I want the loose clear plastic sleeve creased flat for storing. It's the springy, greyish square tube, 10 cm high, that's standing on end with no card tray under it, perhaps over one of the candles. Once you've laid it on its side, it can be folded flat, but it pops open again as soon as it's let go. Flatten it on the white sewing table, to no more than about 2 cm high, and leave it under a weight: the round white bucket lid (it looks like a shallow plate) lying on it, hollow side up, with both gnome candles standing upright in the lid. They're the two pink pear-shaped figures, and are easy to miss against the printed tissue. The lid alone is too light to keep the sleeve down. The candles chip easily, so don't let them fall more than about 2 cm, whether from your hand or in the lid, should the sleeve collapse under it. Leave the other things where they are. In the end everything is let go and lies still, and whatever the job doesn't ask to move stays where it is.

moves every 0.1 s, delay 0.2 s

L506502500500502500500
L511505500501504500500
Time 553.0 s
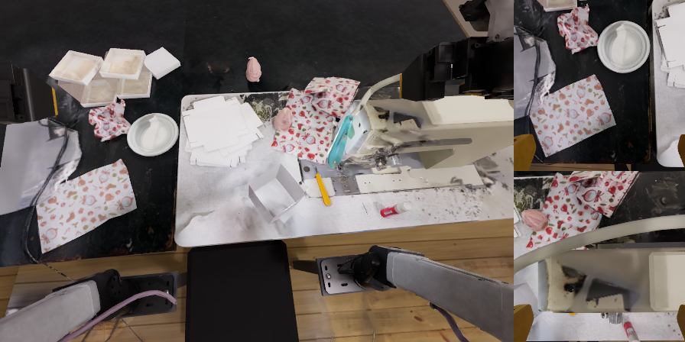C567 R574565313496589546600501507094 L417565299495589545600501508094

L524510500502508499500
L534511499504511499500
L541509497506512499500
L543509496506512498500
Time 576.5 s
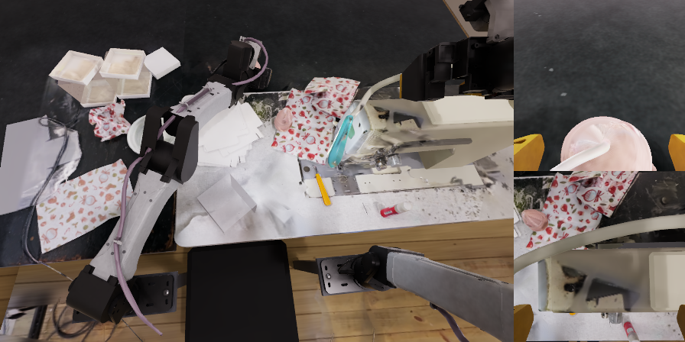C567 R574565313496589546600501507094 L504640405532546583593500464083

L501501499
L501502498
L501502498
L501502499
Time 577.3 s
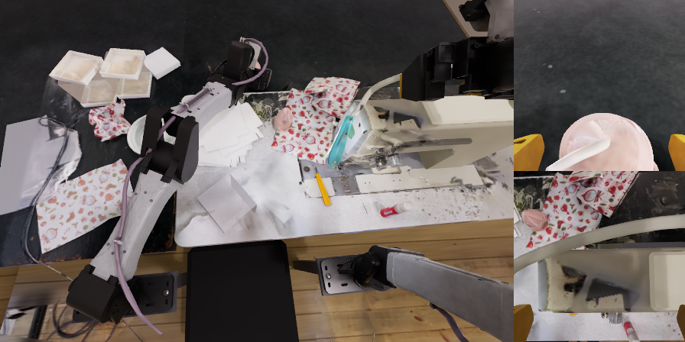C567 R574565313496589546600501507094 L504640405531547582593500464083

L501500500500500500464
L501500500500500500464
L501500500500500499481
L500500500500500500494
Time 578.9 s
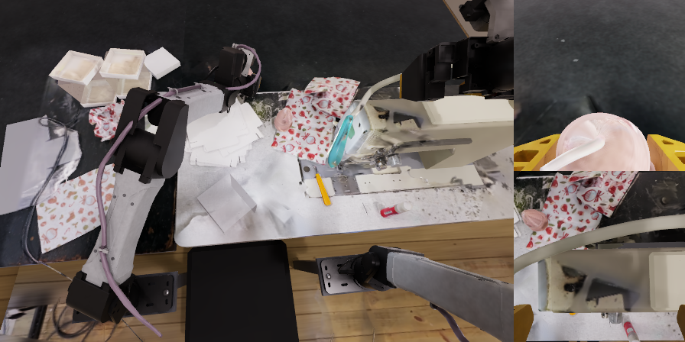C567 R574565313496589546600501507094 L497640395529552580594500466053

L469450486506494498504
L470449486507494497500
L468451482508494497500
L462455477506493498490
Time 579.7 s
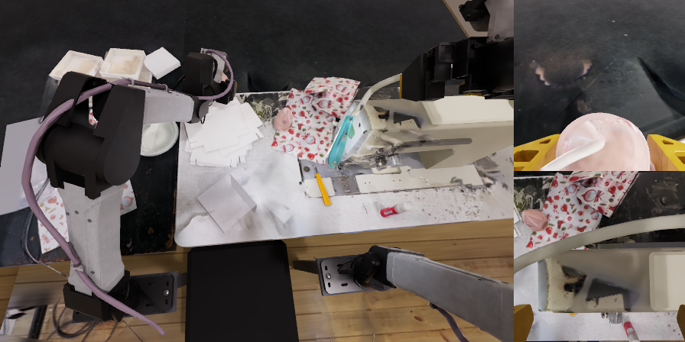C567 R574565313496589546600501507094 L477633381522552583597500474053

L466460483507492498500
L466461482507492498500
L465464478506492498500
L461466473505491498490
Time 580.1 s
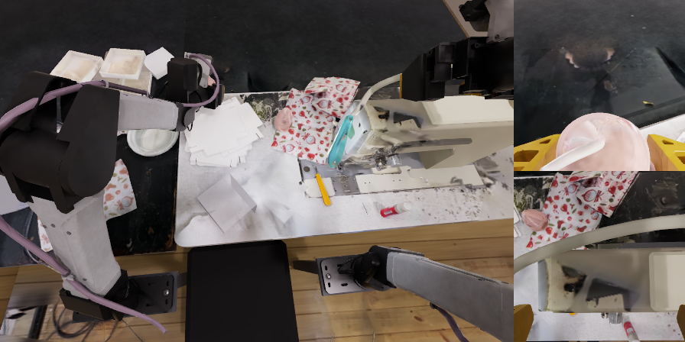C567 R574565313496589546600501507094 L468630374518552584598501479053

L467466480506492498490
L467469480507492498504
L466473476507493498500
L461478470505492499500
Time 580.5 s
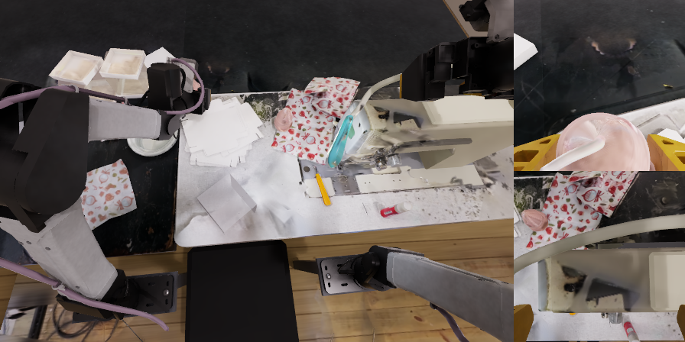C567 R574565313496589546600501507094 L459628367513552585599501484053

L469477478505494499500
L472480479506495499500
L471483476506495499500
L466490469505495499500
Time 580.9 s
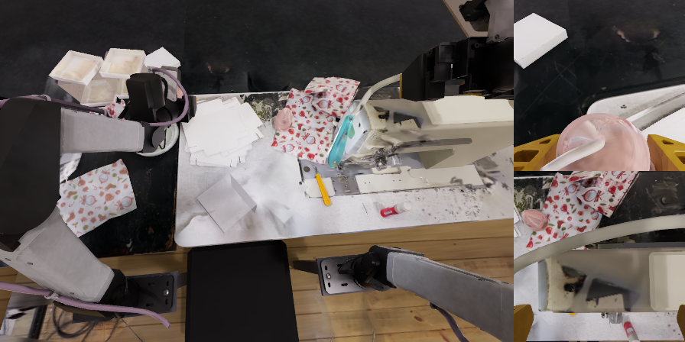C567 R574565313496589546600501507094 L448627359508551586600501491053

L474488477504496499500
L477490477504497499500
L477490475506498500500
L473494471505498500500
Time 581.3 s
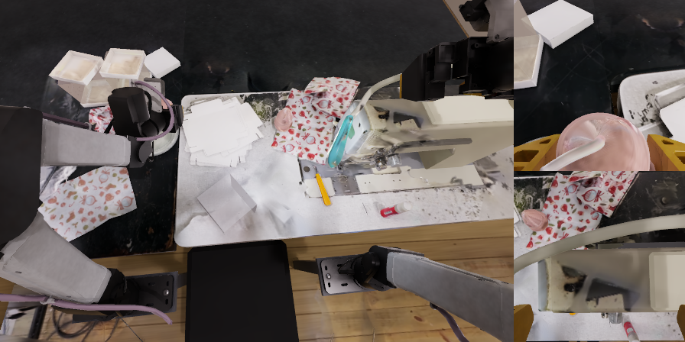C567 R574565313496589546600501507094 L439630352503551586600500497053

L477494476504498500500
L482493479504499500490
L485489482505500500504
L485490482505500500500
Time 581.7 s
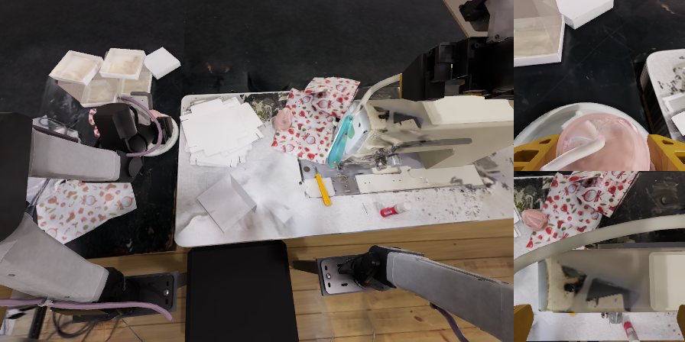C567 R574565313496589546600501507094 L431634345500551586600500500053

L487489485505500500500
L490488487505500500490
L493488490505500501490
L494488490504500501504
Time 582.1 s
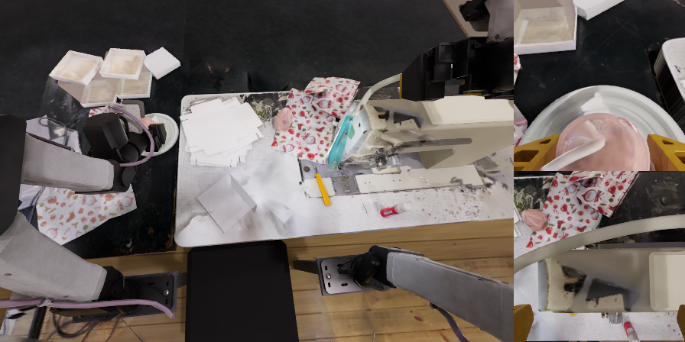C567 R574565313496589546600501507094 L426636340499550586600499502053

L494489491504500501500
L493490490504500500500
L492489490504500500500
L494491490503500500500
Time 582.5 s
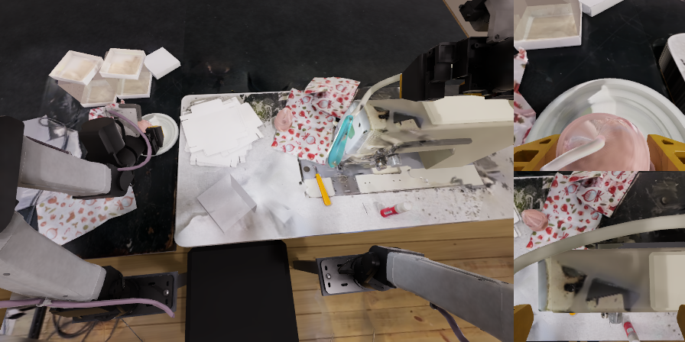C567 R574565313496589546600501507094 L425636338498550587600499502053

L497490492503500500500
L499488494504501501500
L498488495504501501500
L498488495503500501500
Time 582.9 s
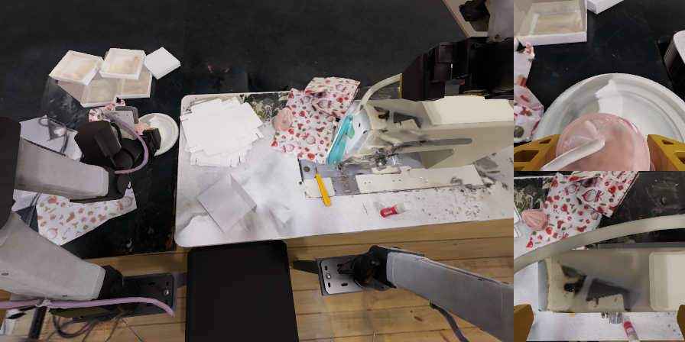C567 R574565313496589546600501507094 L423637337498550587600499503053

L498489495503500500500
L499488497503500500500
L499490499503500500500
L500494500
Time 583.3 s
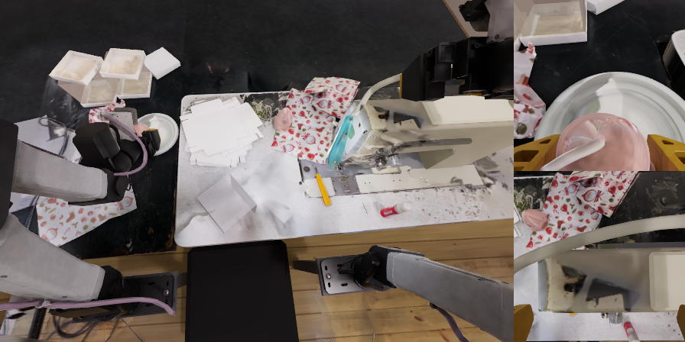C567 R574565313496589546600501507094 L423636336498549587600499502053

hold
hold
hold
hold
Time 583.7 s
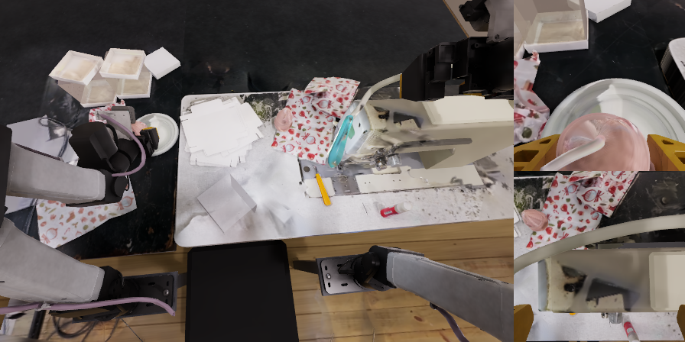C567 R574565313496589546600501507094 L423634336498547588600499502053

L499500506
L498502512
L496504521
L495506528
L495512527
L497515519497500500490
L497517515497500500504
L498517513
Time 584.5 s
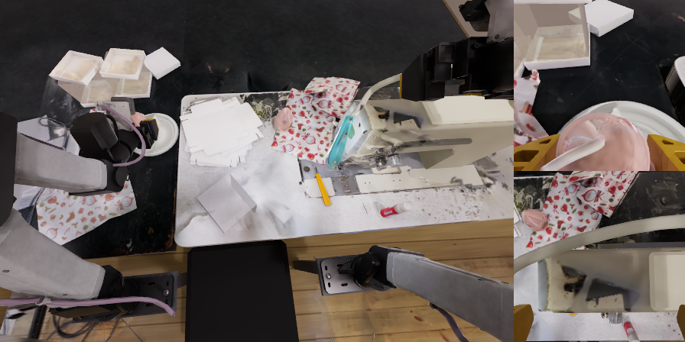C567 R574565313496589546600501507094 L422633343498544590600500502053

L498518512
L498516512498500500490
L498513512
L499514511499500500504
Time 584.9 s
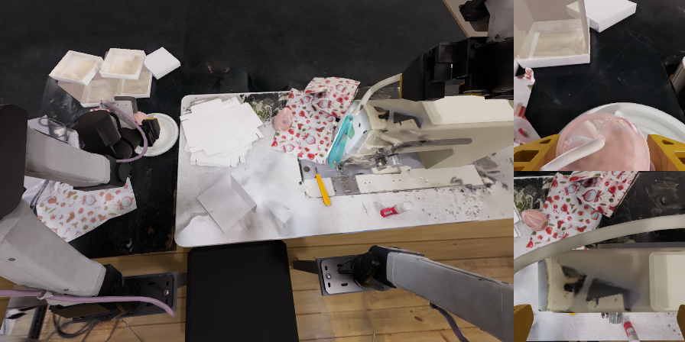C567 R574565313496589546600501507094 L421636345498546589600500502053

L499515510
L499515508
L499512506
L499509506
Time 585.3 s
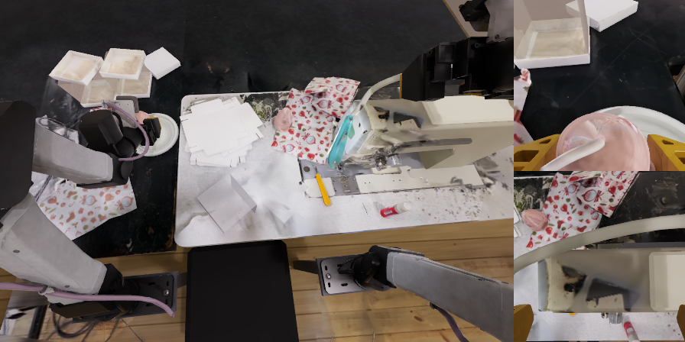C567 R574565313496589546600501507094 L421638347498546589600500502053

L499508506
L499508506
L500508506
L500507504
L500505502
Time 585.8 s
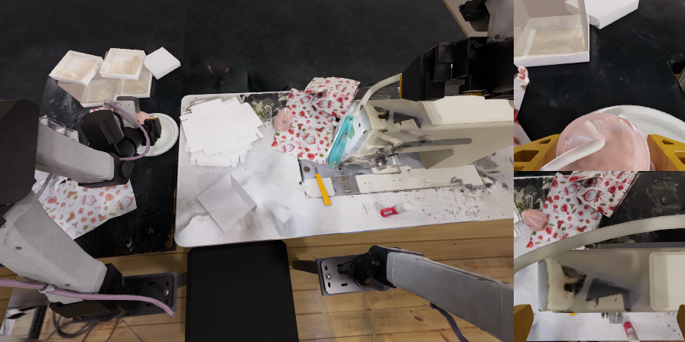C567 R574565313496589546600501507094 L421639348498546589600499502053

L500503501
L501503500
L500503499
L500503499
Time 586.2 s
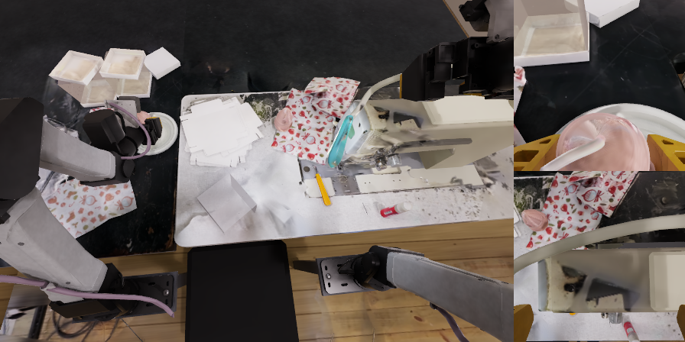C567 R574565313496589546600501507094 L421639349498546589600499502053

L500503499
L500503499
L500502499
L501502499
L501502499
L500502499
L501502499
L500502499
L500502499
L500502499
L500502499
L500502499
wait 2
L500502499499500500525
L500502499499500500525
L500500500500500500515
L500495501
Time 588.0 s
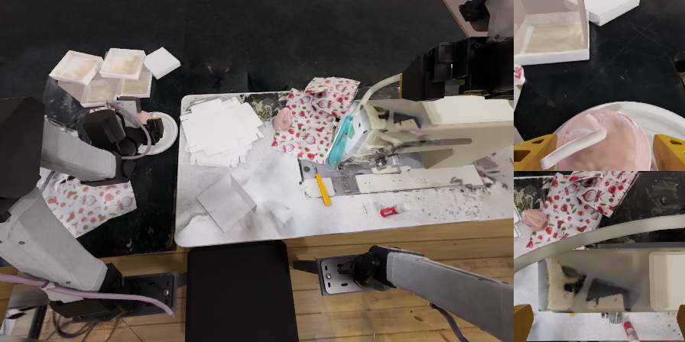C567 R574565313496589546600501507094 L421641349499547588600499502069

L500495501
L500495501
L500491498
L500487495
L501477488
L502466481
L505454472
L508450467503500501500
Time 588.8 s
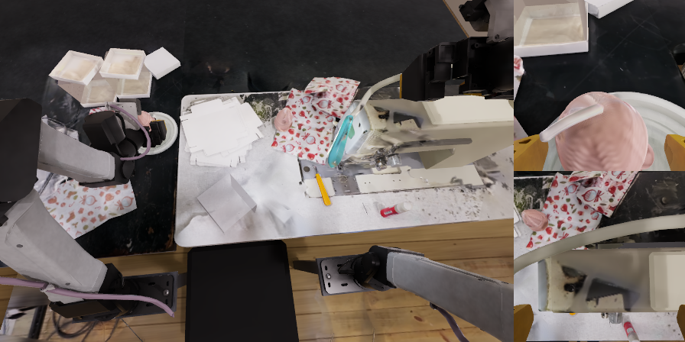C567 R574565313496589546600501507094 L421640346499549587600499502077

L520455466502501501500
L529461469501502501500
L539473478499504501500
L541481486498504501500
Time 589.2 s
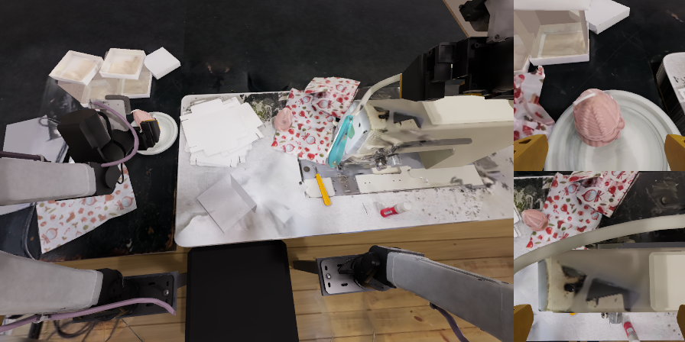C567 R574565313496589546600501507094 L424626336499549587600500501077

L537488492497503500500
L537490497497502500500
L538485504499502500500
L540480510501502500500
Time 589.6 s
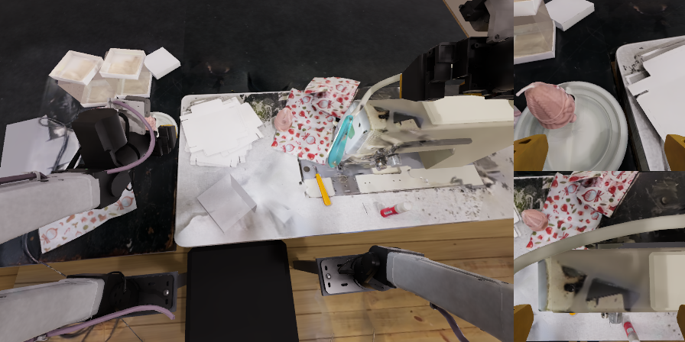C567 R574565313496589546600501507094 L439623330505555583600502493077

L528480510502501499500
L528483508501500499500
L532488507498501500500
L542488508498503500500
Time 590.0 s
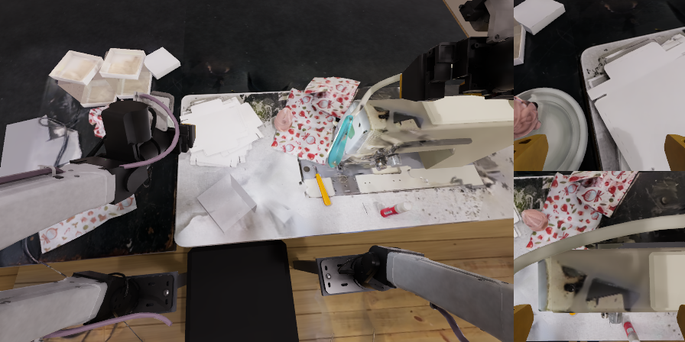C567 R574565313496589546600501507094 L451620331509558581599503487077

L531491508
L530494507498501500500
L533495506496502500500
L542493507496503500500
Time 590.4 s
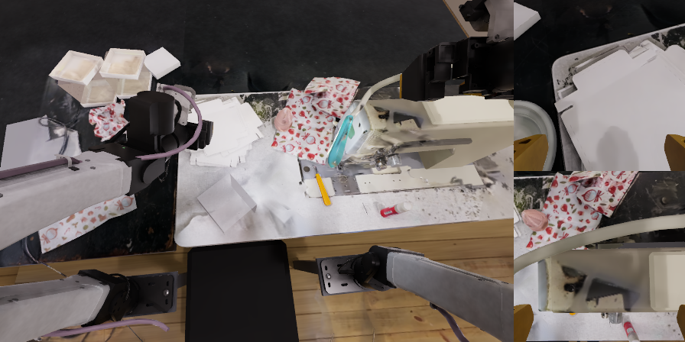C567 R574565313496589546600501507094 L463618333512560579598504481077

L532491507
L532493507498502499500
L534495506496502500500
L543495507496504500500
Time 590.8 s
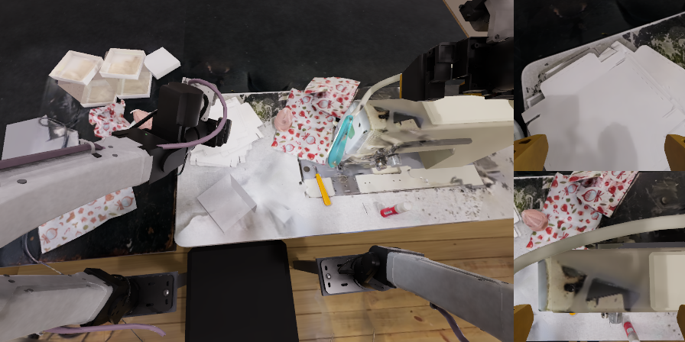C567 R574565313496589546600501507094 L474617334516564575597505476077

L534494506498503499500
L533495507497503499500
L535497507495504500500
L545497508494506500500
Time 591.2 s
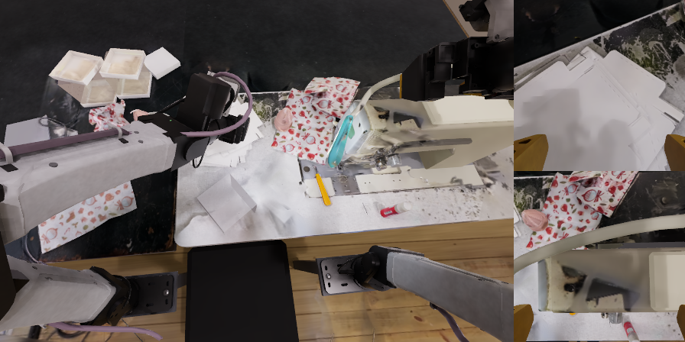C567 R574565313496589546600501507094 L486616335519569570595505470077

L536497505496505499500
L537497505495506499500
L539500505493508500500
L546500507492509499500
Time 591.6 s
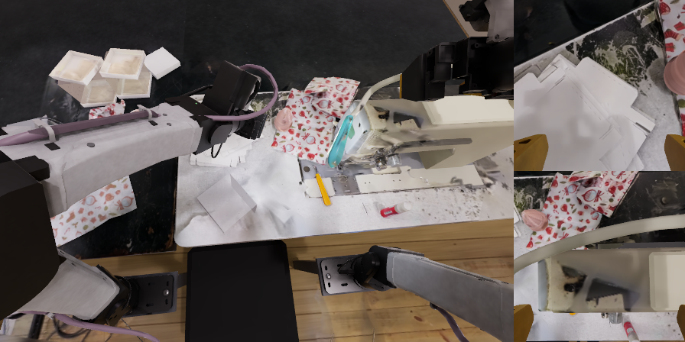C567 R574565313496589546600501507094 L496616337520573565593506464077

L540501503494509498500
L535500502495508498500
L531500501495507499500
L530500501495507499500
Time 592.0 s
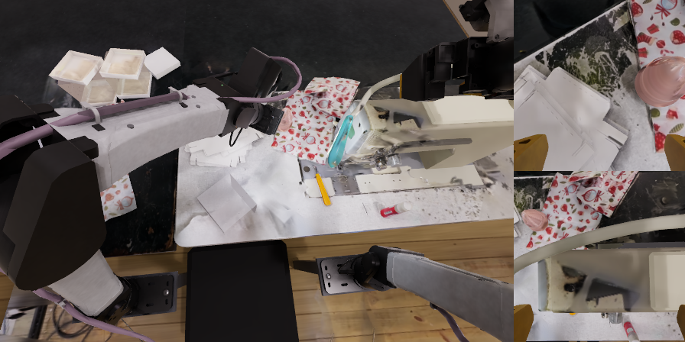C567 R574565313496589546600501507094 L507617340523579557590505457077

L527501500496507499500
L524501499496507499500
L519501499497506499500
L518502498497505499500
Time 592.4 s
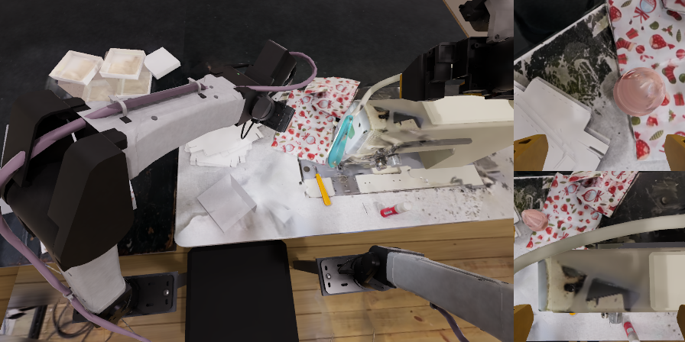C567 R574565313496589546600501507094 L514617341525581552588503453077

L517502498497505499500
L517502498497505499500
L517502498497505499500
L516502497498504499500
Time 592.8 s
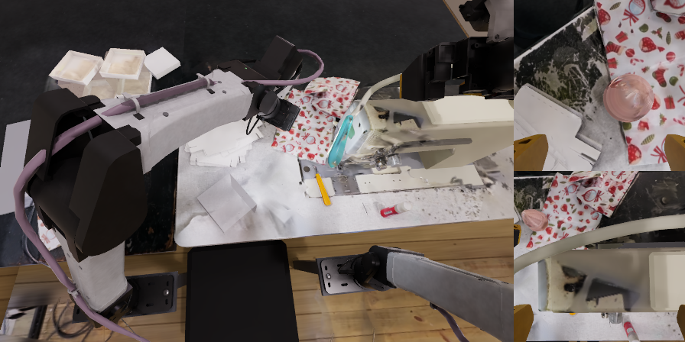C567 R574565313496589546600501507094 L517617342527583550587502450077

L514502497498504499500
L511502496498503500500
L509501496
L508501496
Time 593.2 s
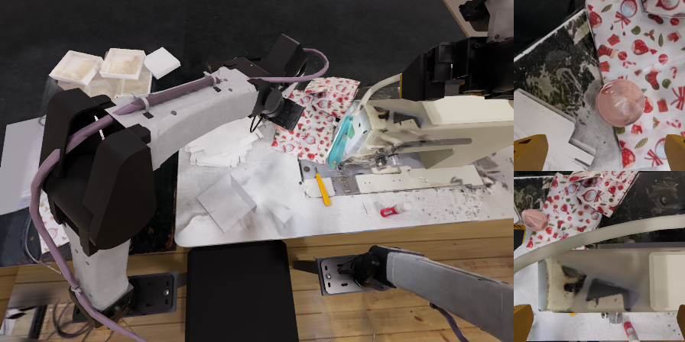C567 R574565313496589546600501507094 L519617342528583548586501448077

L508501497
L508501497
L506502497
L504502497
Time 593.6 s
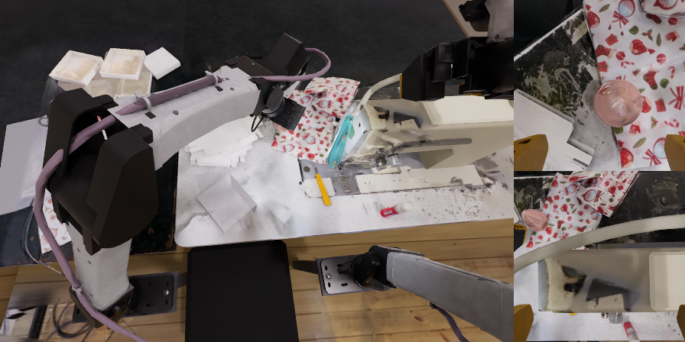C567 R574565313496589546600501507094 L520617342528584547585501448077

L502501499
hold
hold
hold
